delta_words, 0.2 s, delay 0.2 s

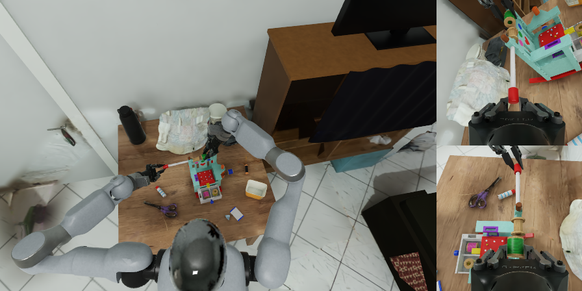R -54 1163 634, -46 88 -14, -27 1 96, 30. L -263 1182 581, 45 61 64, 21 63 -75, 19. Camera 1403, 1 86 52, 100 -2 0

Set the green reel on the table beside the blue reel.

R right 33 up 12 near 36 cw 1 close 30 L right 0 tipaway 0 close 19
